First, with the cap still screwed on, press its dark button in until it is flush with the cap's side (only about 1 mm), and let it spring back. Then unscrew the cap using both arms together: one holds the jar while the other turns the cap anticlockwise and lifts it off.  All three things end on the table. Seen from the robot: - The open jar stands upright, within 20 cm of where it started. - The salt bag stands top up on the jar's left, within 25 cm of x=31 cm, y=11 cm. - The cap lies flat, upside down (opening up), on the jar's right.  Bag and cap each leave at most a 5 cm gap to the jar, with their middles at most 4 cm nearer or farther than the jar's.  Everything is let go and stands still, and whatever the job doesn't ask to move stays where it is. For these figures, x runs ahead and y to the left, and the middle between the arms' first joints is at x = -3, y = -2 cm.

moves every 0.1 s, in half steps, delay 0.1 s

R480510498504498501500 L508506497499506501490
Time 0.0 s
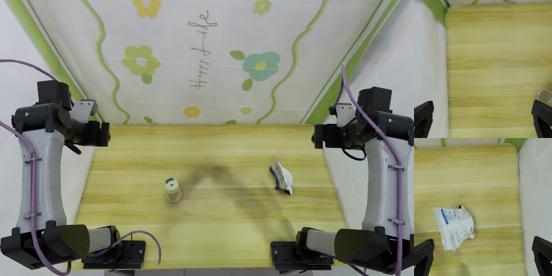C556 R595654354502589546600499497090 L415655354500590543600501499090

R462520496510496501500 L515512495497512503490
R423540490520494502500 L535524490493526507495
R394542489531492505500 L548530485490536510500
R380544489540494508500 L556530482490544513500
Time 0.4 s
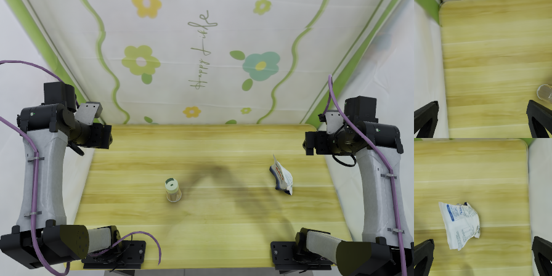C556 R580665349496586550600500506090 L420659353503593538599502487080

R383540498544498509500 L555528478492544514500
R387538502548502511500 L556528476492546514500
R388536503548506513500 L555530475490546513500
R390532502550508515500 L556530476490546513500
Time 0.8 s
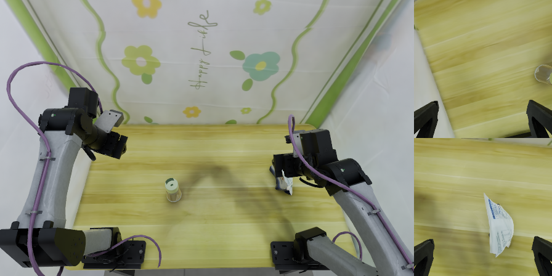C556 R559677343488577562598500519089 L430665350506595531593506463080

R391528500551512516500 L555532475490546513500
R391526498550512518500 L558534475489546512500
R392522496550514520500 L558536475489544512500
R392520493550514523500 L559536476489544512500
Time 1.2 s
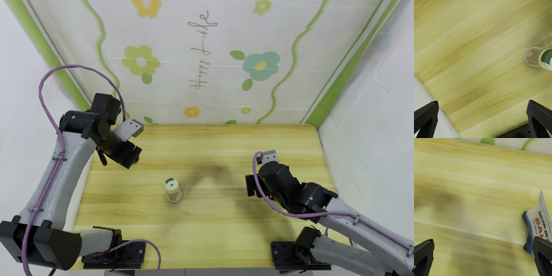C556 R541687338482566572596498526089 L439669347508597524583507444080

R388518489550512526500 L559540479487544513500
R385518484549510527500 L560542481487544513500
R382514481549510530500 L562542482487544513500
R377512478547508532500 L560540481486544512500
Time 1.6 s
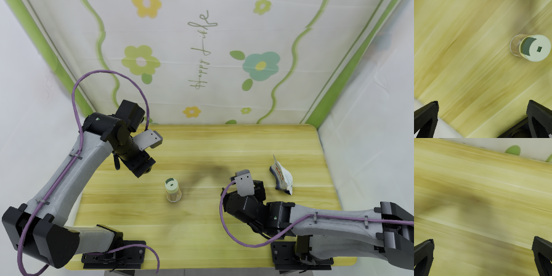C556 R520699331477550583595492531089 L451676343507599515564507424080

R377514475544506532500 L560540481486544512500
R374512475543506533500 L560542481486546512500
R365506475542506535500 L560544478486546512500
R355502477540506536500 L560546478486546512500
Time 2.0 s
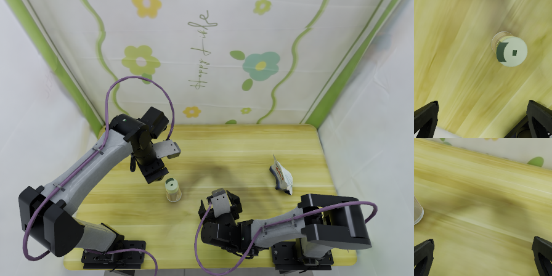C556 R500710326472534590594490533089 L462682340504600506544504410080

R357506481539506535500 L558546478487546510500
R380504492533508529500 L549544481489540509500
R402500500527510524500 L538538484492534509500
R435486504520512519500 L522532488493526507500
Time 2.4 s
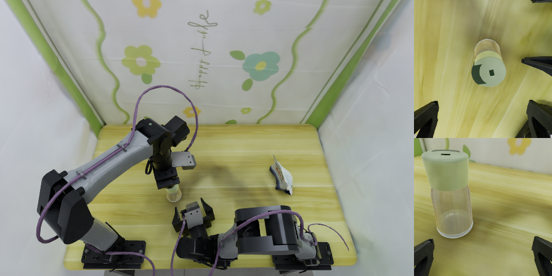C556 R482716324469520593594493532089 L470688338501600501527501404080

R456484505516510515500 L511526491493520507500
R482486505510508510500 L501518493494512506500
R496492501507506504500 L498510493496508504500
R501494501504506501500 L497508492496506504500
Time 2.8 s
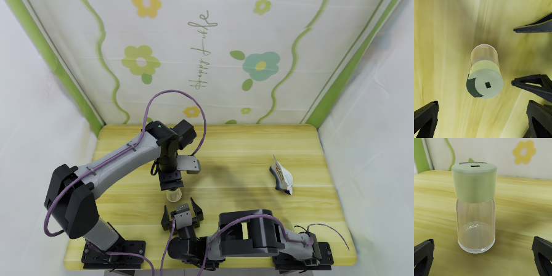C556 R476715325470513595595498530089 L472691338500600500521500402080

R501496501504506501500 L496506490496506504500
L496506490496506504500
L496506490496504504500
L497506492
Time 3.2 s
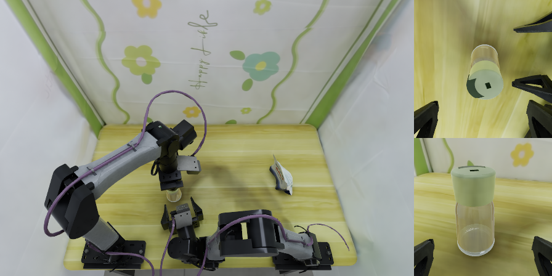C556 R476714325472512595596498528089 L472691337499600500520500402080

L497504494
L497504497
hold
hold
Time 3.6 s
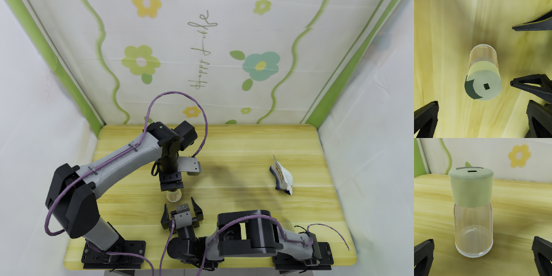C556 R477714325473511596596498527089 L472691337499600500519500402080

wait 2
L500522503501502499500
L500542506503504497500
L504550510504506496500
L510538518507504493500
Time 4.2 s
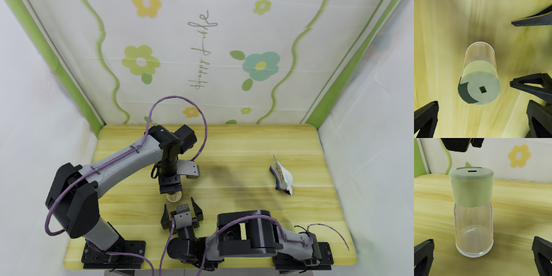C556 R477714325473511596596498527089 L470697335497600497517498402080

L513528518508504491500
L510524515507502493500
L507522510504502496500
L507516510
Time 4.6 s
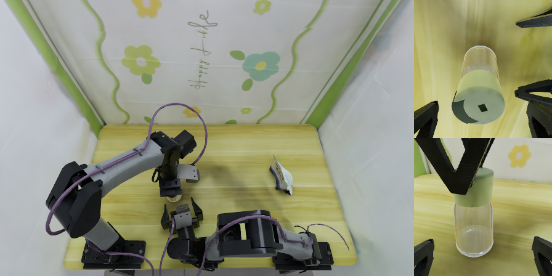C556 R477714325473511596596498527089 L470702336498600499515499401080

L506516508
L504516507503500497500
L503516506
L504512507501500499500
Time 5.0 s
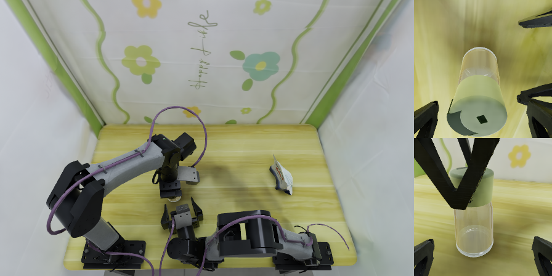C556 R477714325473511596596498527089 L470705335497600498515499401080

L504506507
L506502508
L504498510
L504498510
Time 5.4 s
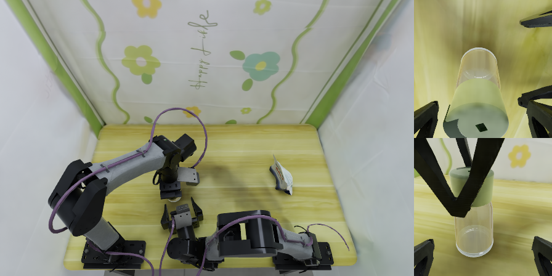C556 R477714325473511596596498527089 L470706336497600498514498401080

L504498507
L504498507
L503498506
L501498504
L500498503
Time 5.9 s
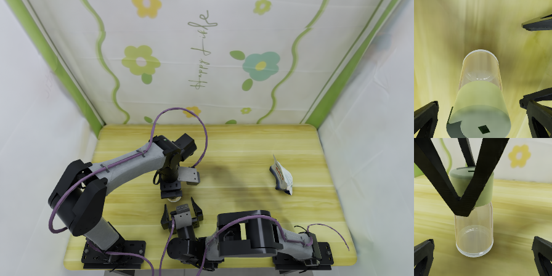C556 R477714325473511596596498527089 L471706336498600499514499401080

hold
hold
L500498503501500499460
L501498501501500499460
L501498501500500500467
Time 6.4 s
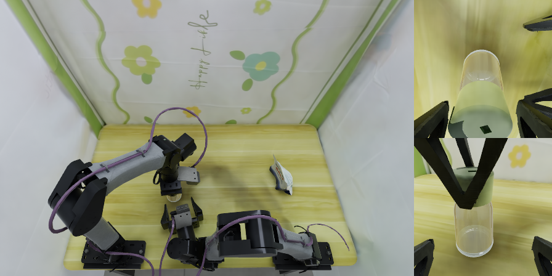C556 R477714325473511596596498527089 L471706336498600499515499401045

L500498500500500500483
L500498500500500500484
L500498500500500500484
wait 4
L500498500500500500514
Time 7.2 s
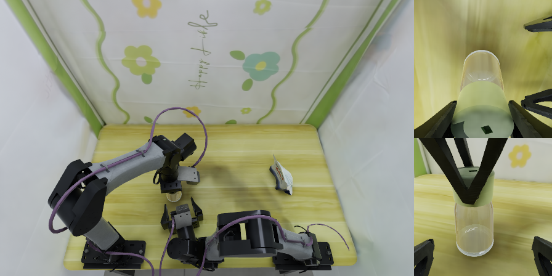C556 R477714325473511596596498527089 L471706336498600499515499401045

L500498500500500500511
L500498500500500500508
hold
hold
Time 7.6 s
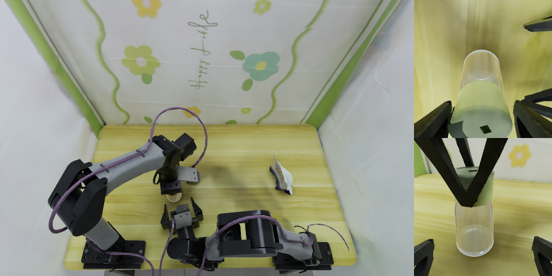C556 R476714325473511596596498527089 L471706336498600499513499401056

hold
R493504510501506501500 L500500500500540500500
R488508521503512500500 L500500500500580500500
R485510530506518500500 L500500500500614500500
R494508538507522498500 L500500500500630500500
R498508545507526498500 L500500500500598500500
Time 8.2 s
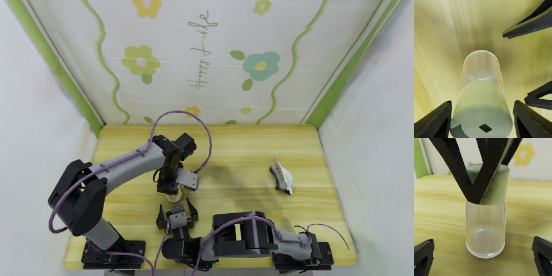C556 R472716327476509597597499525089 L471706337498600499472499404056

R501506548507526498500 L500500500500562500500
R505502535506522497500 L500500500500532500500
R508502530507520496500 L500500500500516500473
R509504528507520496500 L500500500500508500473
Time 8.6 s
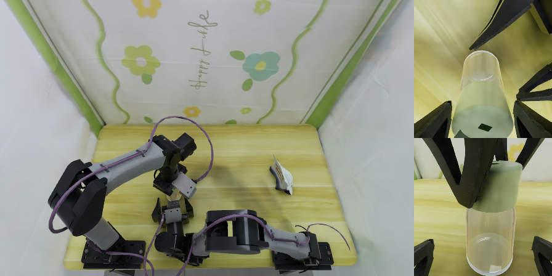C556 R469717331484507598599499516089 L471706337498600499449498414045

R506504528506518497500 L500500500500504500483
R510500527504516499500 L500500500500502500483
R512494525503516500500 L500500500500500500483
R512494525503514500500
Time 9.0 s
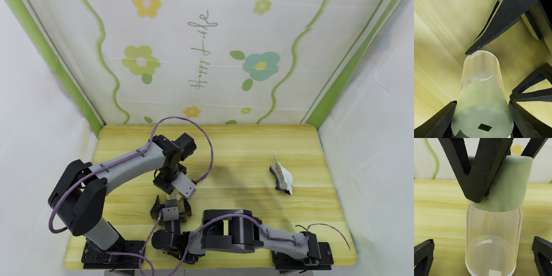C556 R468718334489505599599498511089 L471706337498600499447498415045

R513500529503514500500
R515504528503514497500
R516502524503512497500
R513496518503510500500
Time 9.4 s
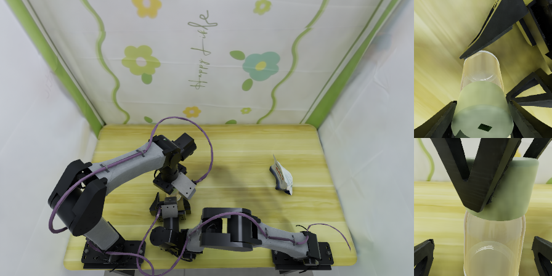C556 R469719336492505600600497508089 L471706337498600499447498415045

R512494514501508501460
R512496514501508501460
R512496514501508501468
R506498511501504501485 L506500500
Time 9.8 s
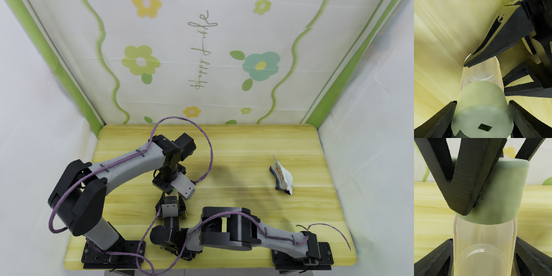C556 R469719337494504600600497506053 L470706336497600499447497415045

R506498511501504501485 L507500501
R504498510501504501485 L506500500
R504498507 L507500498
R504496507 L506500497
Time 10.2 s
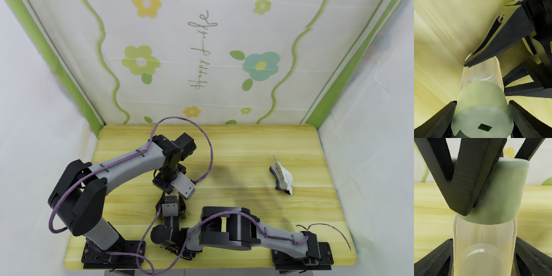C556 R470719337495504600600497505053 L470706337497600500447498416045

R503498506 L506500497
R503498506 L503500497
R501498504 L503500497
R500498503 L501500496
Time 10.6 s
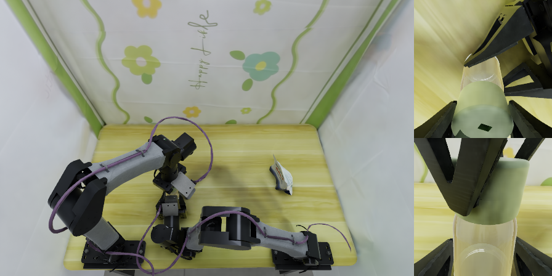C556 R470719338495504600600496505053 L470706337497600500446499416045

L501500496
L501500496
L501500496
L501500496
L501500496
L501500496
L501500496
L501500496499480499490
L501500496499460499490
L500500497499428499490
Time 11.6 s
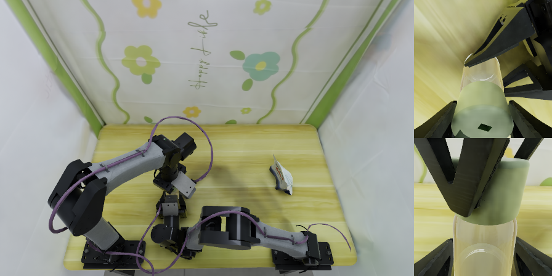C556 R470719338496503600600496504053 L470706337498600500452499412045

L500500497499402499490
L499500496499384499490
L500502494499376499490
L500502494499374499490
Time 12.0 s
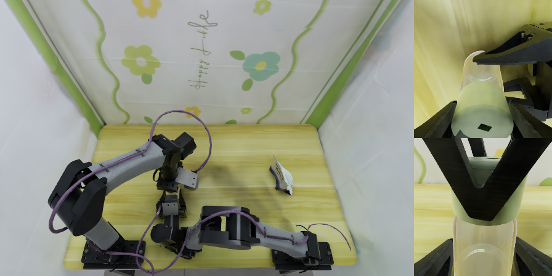C556 R470718338497503600600497503053 L471705338498600501501501400045

L498502493497374500490
L496502493497374500490
L496502493497374500490
R497502497 L496500490496412501490
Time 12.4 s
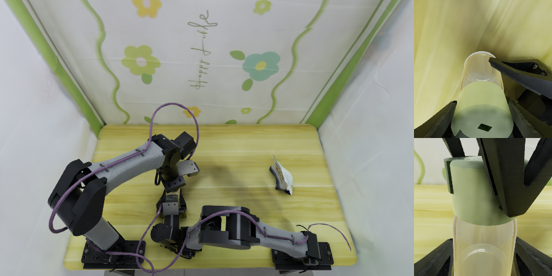C556 R470718338497503600600498503053 L471705338499600501566501425045

R497504497 L496498490497448503490
R499504499 L496486490497478503490
L496476490497492503490
R500504497 L496478490
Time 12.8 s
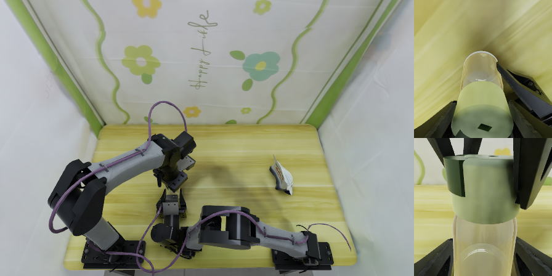C556 R470718338497503600600498503053 L471704338499600500578501438045

R500504497 L496478490
R500504497 L496478490499506501490
R499504496 L496476490499508501490
R500504497 L494476492500508503490
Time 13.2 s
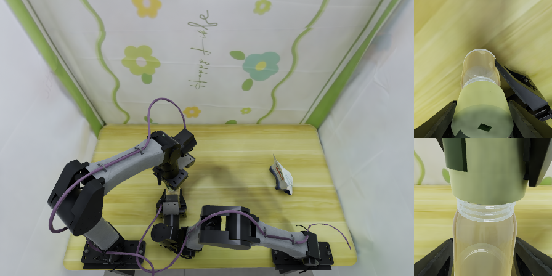C556 R470718339495504600600498505053 L472701336501600496579497439045

R504502496 L487476499503508506490
R504502496 L487472507510508507490
R504502496 L485478510510508507490
R504502496 L483484512511508508490
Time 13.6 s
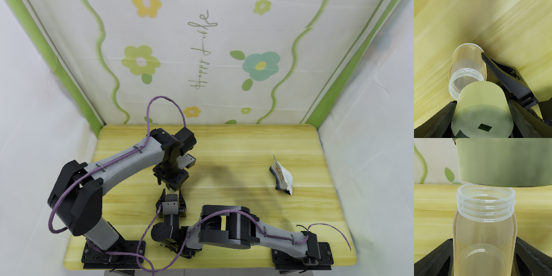C556 R470719339495504600600498505053 L473699335502600494579495439045

R504502496 L483488512511508508490
R506502497 L485490513513508510490
R504502499 L485490516514508508490
R506502500 L486490517514508508490
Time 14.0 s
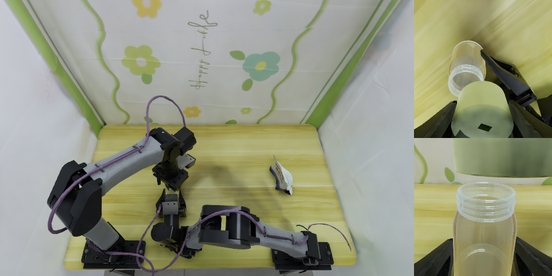C556 R470719339495504600600498505053 L472699335502600493579494439045

R506502500 L488490516513508507490
R503502500 L489494514510508507490
L492498509506506506490
L494500506504504504490
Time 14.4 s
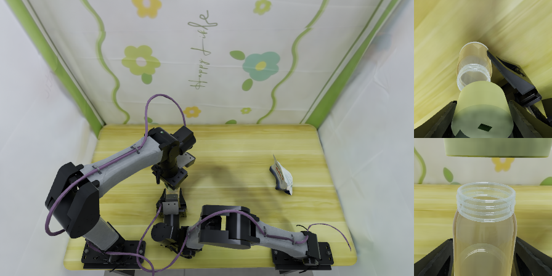C556 R470719339496503600600498504053 L471697336499600498577499437045

hold
hold
hold
hold
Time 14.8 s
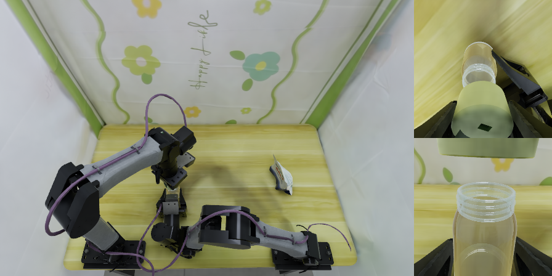C556 R470719339496503600600498504053 L471697337498600499577501436045

hold
R500502500500500500537
R500502500500500500537
R500502500500500500524
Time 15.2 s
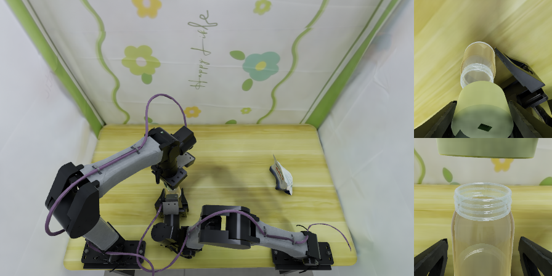C556 R470719339497503600600497503088 L471697337498600499577501436045

hold
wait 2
R500494480496488501500 L509498503504504493490
R502490460494476500500 L516494507511510486490
R512470436484450499500 L530488512521522473490
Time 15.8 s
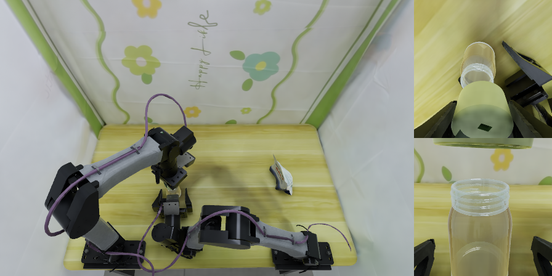C556 R472720338495504600600497505088 L471696337500600501576501435045

R513450421477430495500 L540486513529532464490
R515434439472426509500 L550486515533540457490
R504422465468434527500 L556486520537544453490
R511426488463438542500 L558486523539544451490
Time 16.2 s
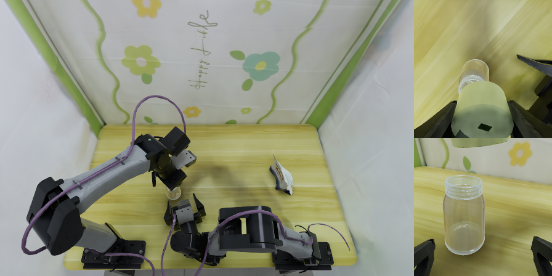C556 R480714328465517592593495536088 L475693338520597515565498424045

R524432504458440546500 L560486527540546450490
R538434515454440550500 L559482532543546447490
R534428514453438555500 L557478533544546446490
R533424509453434557500 L557474530546546444490
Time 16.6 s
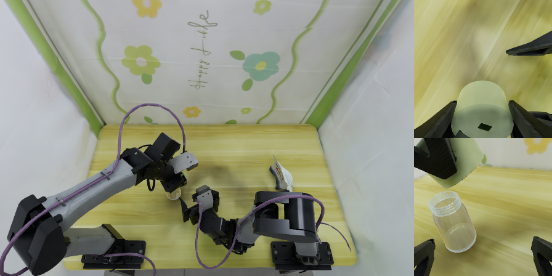C556 R493706335441528575580523555088 L481693340548584525546500411045

R533422504456432557500 L558468529550548443490
R534422499456430554500 L560464527551548441490
R532420492457428553500 L558460526551550441490
R534420491457426550484 L560454524553550440490
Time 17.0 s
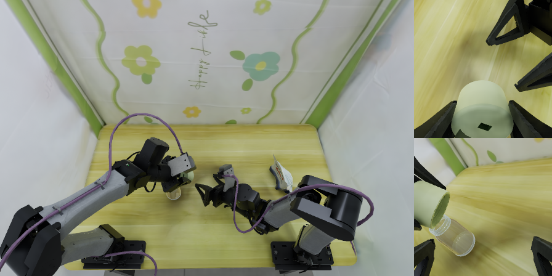C556 R503698343423525559562551559088 L486692342569567527531506405045

R539428485458424546484 L560450524554550438490
R546426486455420543492 L563452522554552438490
R549412492457418545500 L563450522556552440490
R541406492464424543500 L568440521557550438490
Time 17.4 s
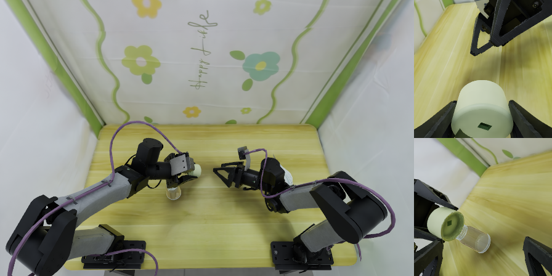C556 R514689352408516535534575556073 L494690346588542521514518403045

R535420484467430535500 L572430520560550438490
R522442471474442524500 L568430516554544444490
R515446470485452519500 L562426513549540450490
R505458472496466513500 L550424509543530458490
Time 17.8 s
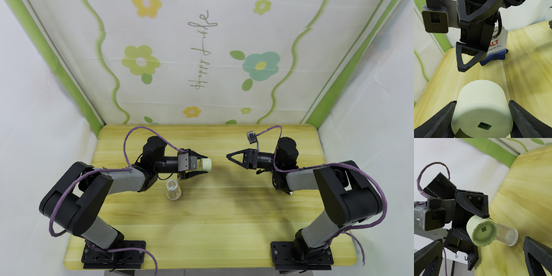C556 R519681354401505511509588547073 L504686351598517509503534406045

R502466477503478508500 L538434504535524467490
R500474480507484504500 L520458494522516480490
R500476486509490503500 L508480494513510487490
R501478490509492503500 L503492494507506493490
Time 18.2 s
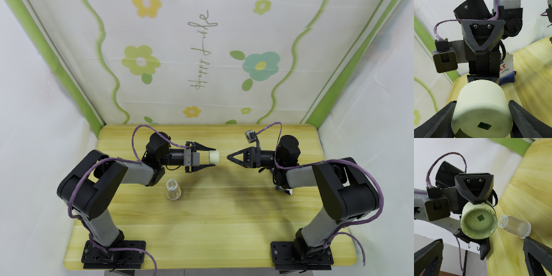C556 R519680352400502505504589545073 L509678352600504502500546411045

R501478493509492503500 L504500496503506494490
R501480493509494503500 L503506497
R501482496509496503500 L503508497
R501486496506498503500 L501504499
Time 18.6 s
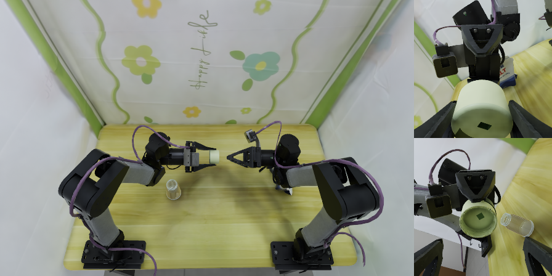C556 R519679351400501501502589546073 L509678351600502500499547412045

R501490499
R500494500
hold
hold
